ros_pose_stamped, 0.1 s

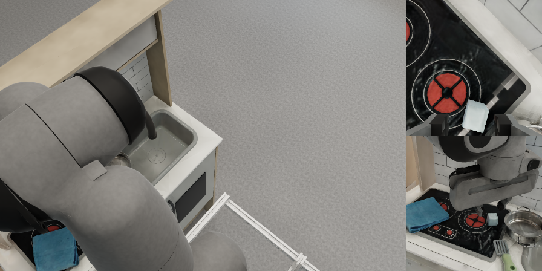R 414 -69 116, 11 2 -99, 71 -70 7, 41. Camera -82 38 1052, 34 -39 -86, -76 -65 0
pose: {position: {x: 0.4143, y: -0.0685, z: 0.1158}, orientation: {x: 0.920, y: 0.389, z: 0.055, w: 0.013}}
gripper: {position: 0.0415}

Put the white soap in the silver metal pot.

pose: {position: {x: 0.4189, y: -0.0699, z: 0.0966}, orientation: {x: 0.919, y: 0.391, z: 0.053, w: 0.013}}
gripper: {position: 0.0411}
